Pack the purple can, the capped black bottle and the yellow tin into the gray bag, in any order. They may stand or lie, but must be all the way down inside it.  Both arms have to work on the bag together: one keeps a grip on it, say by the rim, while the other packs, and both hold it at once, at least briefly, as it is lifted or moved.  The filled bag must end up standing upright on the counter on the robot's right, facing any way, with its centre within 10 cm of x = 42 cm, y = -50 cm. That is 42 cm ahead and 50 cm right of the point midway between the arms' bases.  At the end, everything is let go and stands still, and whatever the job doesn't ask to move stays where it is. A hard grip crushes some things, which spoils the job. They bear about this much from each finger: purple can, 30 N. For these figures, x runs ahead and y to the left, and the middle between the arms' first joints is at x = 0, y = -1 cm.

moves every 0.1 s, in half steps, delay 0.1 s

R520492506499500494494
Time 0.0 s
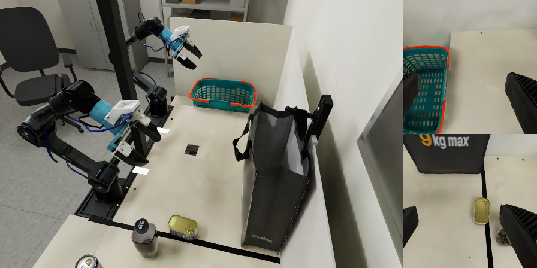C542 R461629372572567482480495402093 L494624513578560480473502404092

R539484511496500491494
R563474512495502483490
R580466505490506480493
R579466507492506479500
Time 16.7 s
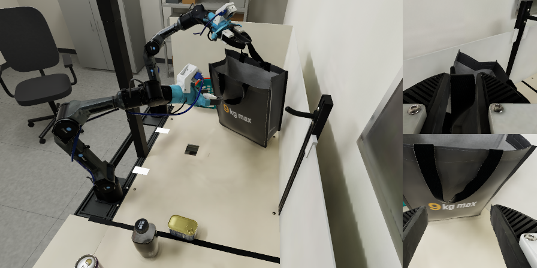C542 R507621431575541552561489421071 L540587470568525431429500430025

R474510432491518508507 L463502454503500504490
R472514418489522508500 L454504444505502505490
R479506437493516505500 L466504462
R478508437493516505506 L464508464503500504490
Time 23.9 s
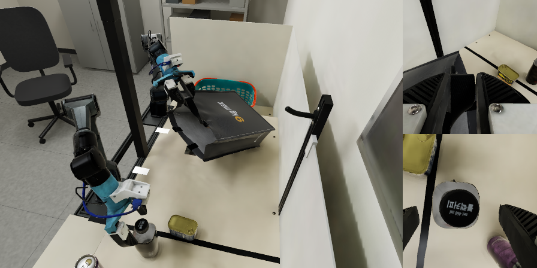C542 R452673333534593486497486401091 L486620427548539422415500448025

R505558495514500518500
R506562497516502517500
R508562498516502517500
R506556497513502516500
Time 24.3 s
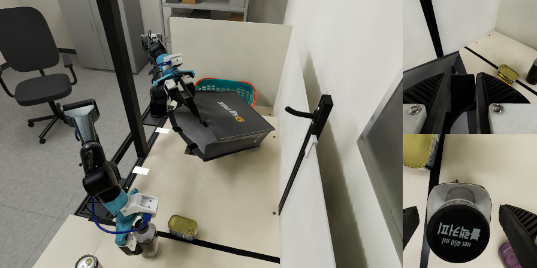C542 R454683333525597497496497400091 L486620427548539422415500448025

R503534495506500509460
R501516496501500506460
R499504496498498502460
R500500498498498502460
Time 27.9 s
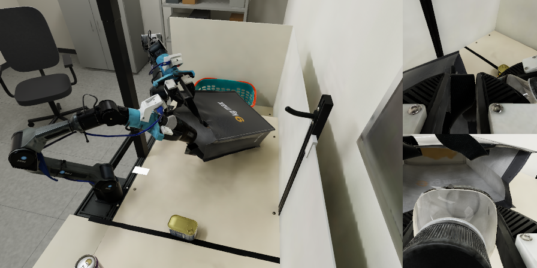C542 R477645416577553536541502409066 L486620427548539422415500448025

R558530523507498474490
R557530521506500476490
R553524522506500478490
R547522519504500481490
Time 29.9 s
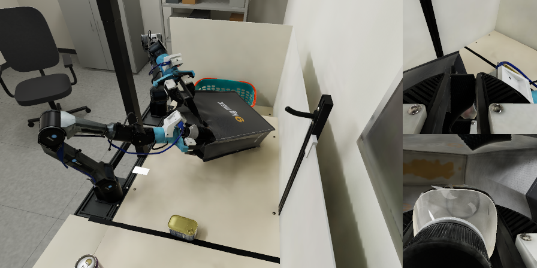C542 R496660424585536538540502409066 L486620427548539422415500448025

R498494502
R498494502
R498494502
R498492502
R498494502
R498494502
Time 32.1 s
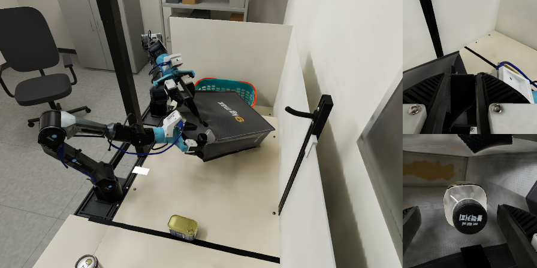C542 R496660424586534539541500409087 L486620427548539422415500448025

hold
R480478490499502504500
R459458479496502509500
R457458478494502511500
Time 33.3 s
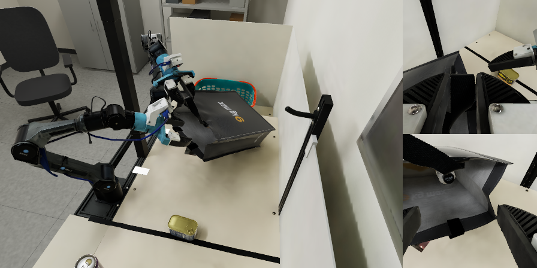C542 R483642407582552524528500404087 L486620427548539422415500448025

R476490421496528519500
R478494421498530519500
R479496412497532517500
R480498420497530515500
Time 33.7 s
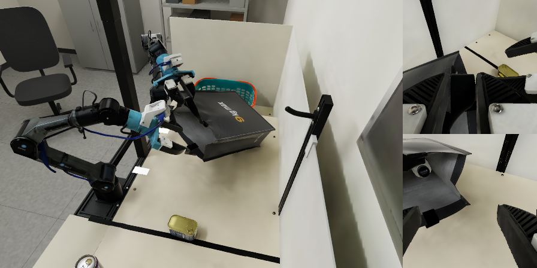C542 R480640393580560509511500401087 L486620427548539422415500448025

R479500423499530515500 L507490513498500498490
R477504423499530515500 L513482524495500497490
R478506431501528514500 L511480526493500497490
R476508429501528514505 L515480534493500497490
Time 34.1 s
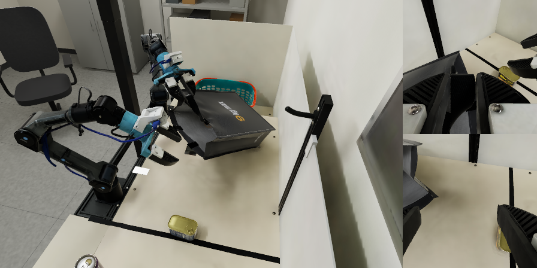C542 R478639380577564494493498400087 L487617430549537421415500448025

R473510426503532516505 L516480540493500495490
R475510434503528514500 L515482536493500495490
R470512432503530514500 L516484538493500495490
R468516429503530516500 L516484542493500495490
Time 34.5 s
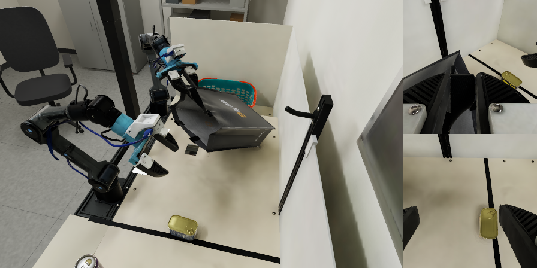C542 R474638367572567480476498403091 L490613436550531419415500447025

R471516436505528513500 L516486538493500497490
R467518435505528513500 L514488538493500497490
R463520434507530513500 L514492538493500497490
R464518442507528513500 L513494534
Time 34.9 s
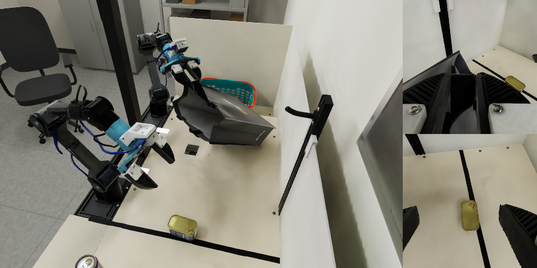C542 R469640355564570468458497409091 L492610443551526418415500447025

R460520441507528513500 L510496531496500499490
R453520438507530513500 L509500527496500499490
R456520443506528511500 L509502523
R453522446508528511500 L505504513
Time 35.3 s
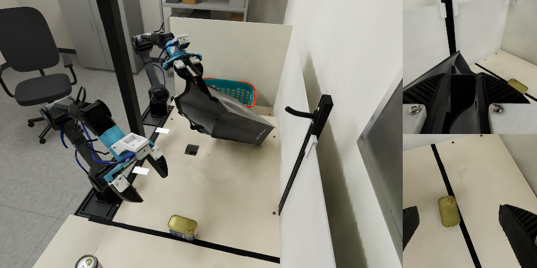C542 R462642344554574459443496418091 L494608448552523418415500447025

R448524445510530510500 L503506506
R449522449510528510500 L500508502
R445524450512528510500 L500510500
R443526450512530510500 L500510500
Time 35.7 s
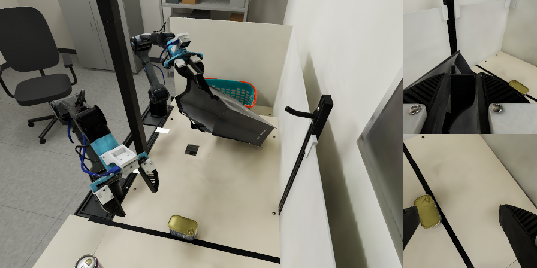C542 R454644334543577453430496429091 L494607449552522417415500447025

R444526454512528510500 L500510500
R441526457512528508500 L500510500
R434528454512530508500 L500510500
R437528457514528508500 L500510500
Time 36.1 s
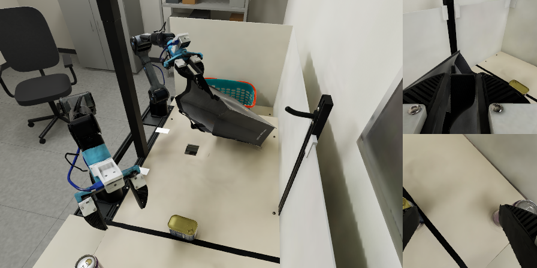C542 R444648325531581450418496443091 L494607449552522417415500447025

R435530460515528505500 L500510500
R433530462515528505500 L500510500
R436530464515528505500 L500510500
R457522478511518504500 L500508500
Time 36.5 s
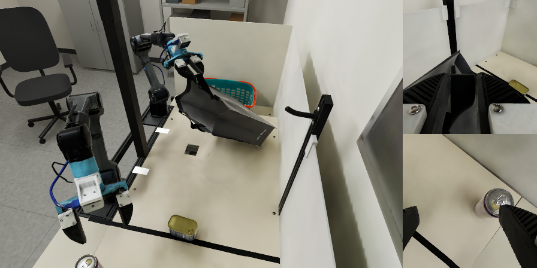C542 R433652317520584450410496457091 L494608449552522417415500447025

R462520483511514502500 L500508500
R462520485510514500500 L500508500
R464520485510514500500 L500508500
R471518487508512500500 L500508500
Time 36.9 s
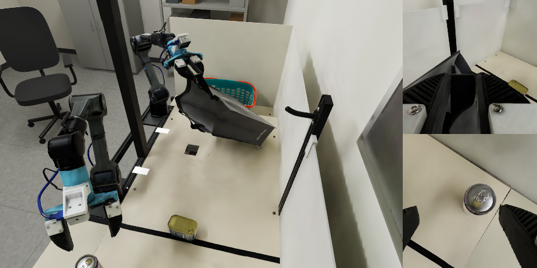C542 R427655314514586452406496466091 L494608449551522417415500447025

R478514490508508500500 L500508500
R482512491506506501500 L500508500
R484510493506506501500 L500508500
R487510494506506499500 L500506500
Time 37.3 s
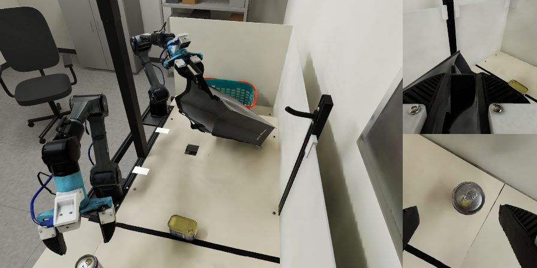C542 R423656312512588453405497470091 L494608449551522417415500447025

R484510493506506499500 L500506500
R484510493506506499500 L500506500
R491508496 L500506500
R498506498 L500506500
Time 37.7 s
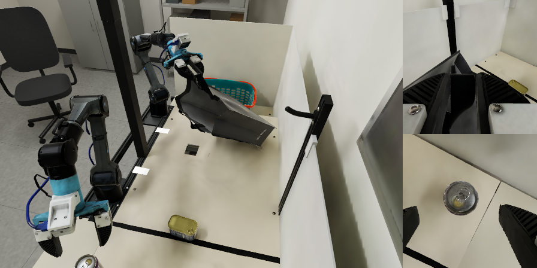C542 R421657311510588454404497473091 L494608449551522417415500447025

R500504500 L500506500
R500504500 L500506500
L500506500
L500506500
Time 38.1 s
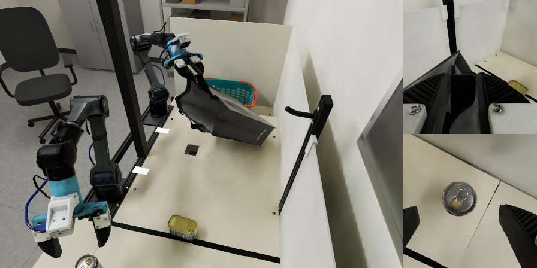C542 R421657311510588454404497473091 L494608449551522417415500447025

L500506500
R500504502 L500504500
L500504500
hold
hold
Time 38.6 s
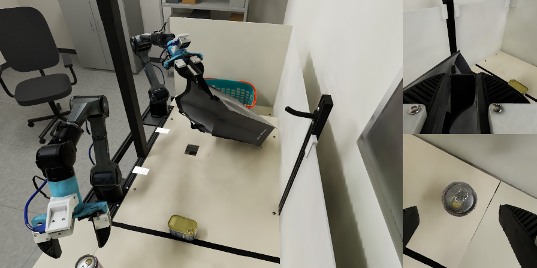C542 R421658311511589455404498473091 L494608449551523417415500447025

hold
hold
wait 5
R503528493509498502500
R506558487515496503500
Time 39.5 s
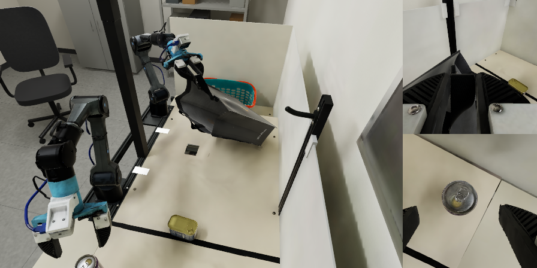C542 R421659311511589456404498473091 L494608449551523417415500447025

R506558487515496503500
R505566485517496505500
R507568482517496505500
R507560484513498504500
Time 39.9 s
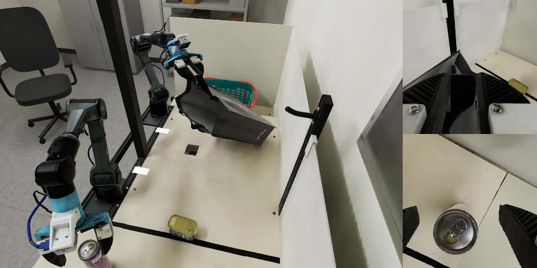C542 R421669308510594467404500472091 L494608449551523417415500447025

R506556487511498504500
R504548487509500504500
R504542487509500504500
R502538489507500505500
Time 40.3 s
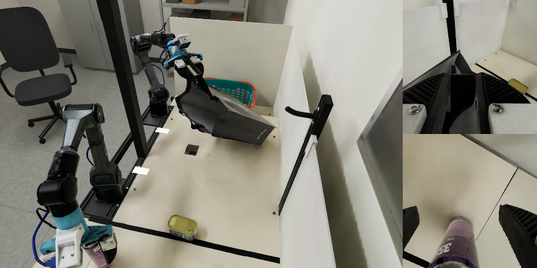C542 R422677307509596474404501471091 L494608449551523417415499447025

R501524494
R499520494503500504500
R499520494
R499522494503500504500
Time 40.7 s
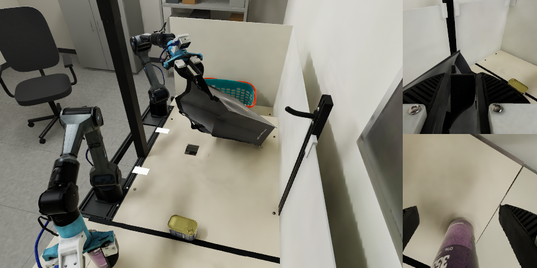C542 R423681306509597477404502471091 L494608449551523417415499447025

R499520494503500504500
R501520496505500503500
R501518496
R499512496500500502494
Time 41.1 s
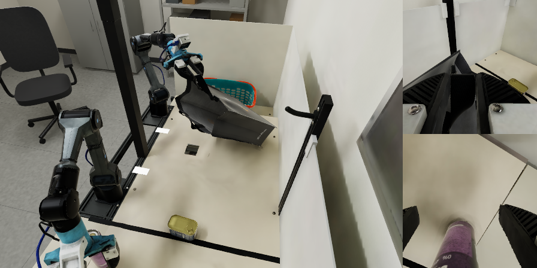C542 R423684306508598481404502471091 L494608449551523417415499447025

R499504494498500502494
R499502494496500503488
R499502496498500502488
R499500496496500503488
